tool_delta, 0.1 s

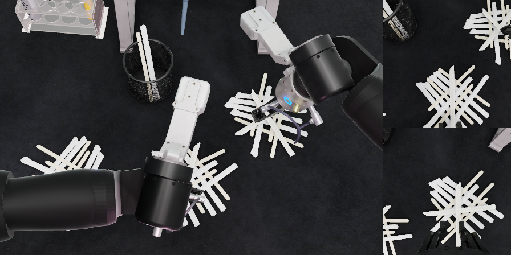R 152 797 360, -11 97 20, 88 0 48, 23. L -7 798 216, 7 96 28, 97 0 -26, 22. Camera 855, 2 93 38, 100 -2 0

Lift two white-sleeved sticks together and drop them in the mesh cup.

R503502504500498500499 L504502504500499500499
